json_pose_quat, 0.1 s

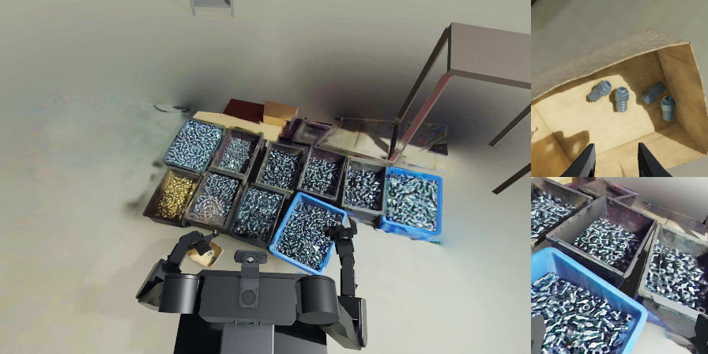R 423 -378 336, 93 -1 -36, 9 -96 27, 99. L 339 274 102, 9 -11 -99, -80 -60 0, 28. Camera -160 -41 1577, 55 1 -84, 4 -100 1
{"right": {"position": [0.423, -0.378, 0.336], "rotation": [0.086, 0.815, 0.117, 0.560], "gripper": 0.099}, "left": {"position": [0.339, 0.274, 0.102], "rotation": [0.029, 0.893, -0.446, 0.063], "gripper": 0.028}}

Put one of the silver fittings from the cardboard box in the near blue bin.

{"left": {"position": [0.338, 0.272, 0.065], "rotation": [0.033, 0.894, -0.443, 0.058], "gripper": 0.032}}
